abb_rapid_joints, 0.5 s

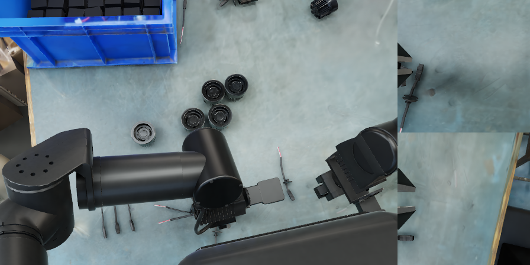R joints -93 -35 166 -116 43 2 27, 188 -261 62, -9 1 -100, -22 98 3, 19. L joints -54 12 -103 -98 82 76 33, 196 0 61, 0 0 -100, -100 -5 0, 9. Camera 164 47 955, 24 -5 -97, -19 -98 0
T_ROB_R: MoveAbsJ [-93.4,-35.2,165.8,-116.5,43.0,2.2,27.1], vmax, fine, tool0;
T_ROB_R: g_MoveTo 19.3;
T_ROB_L: MoveAbsJ [-53.8,12.0,-102.8,-98.1,82.3,75.7,32.7], vmax, fine, tool0;
T_ROB_L: g_MoveTo 8.7;

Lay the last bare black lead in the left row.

T_ROB_R: g_MoveTo 20.0;
T_ROB_L: MoveAbsJ [-57.9,12.6,-107.6,-102.4,76.6,75.3,25.6], vmax, fine, tool0;
T_ROB_L: g_MoveTo 0.0;
